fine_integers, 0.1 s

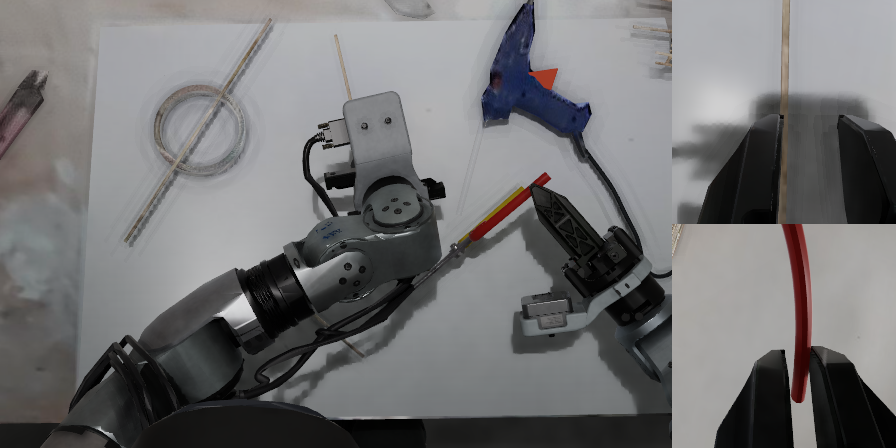R 273 -223 128, 75 66 -1, -19 24 95, 6. L 321 -88 36, 58 4 -82, 22 -97 11, 18. Camera 143 2 846, 13 -6 -99, 2 -100 7
27261,-22283,12790,4786,17482,14950,638,32142,-8823,3649,29317,3829,9374,1836

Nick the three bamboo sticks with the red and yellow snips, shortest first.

27289,-22305,12777,4792,17486,14958,0,32343,-8342,1445,30413,3619,9468,1774
